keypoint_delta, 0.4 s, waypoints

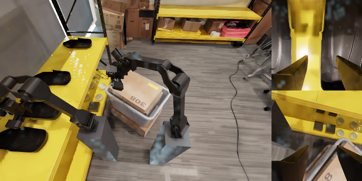R -141 574 513, -59 81 7, -10 -16 98, 43. L -644 693 335, -11 99 13, 5 -12 99, 43. Camera 799, 1 79 61, 100 -1 0

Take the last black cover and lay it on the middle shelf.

done
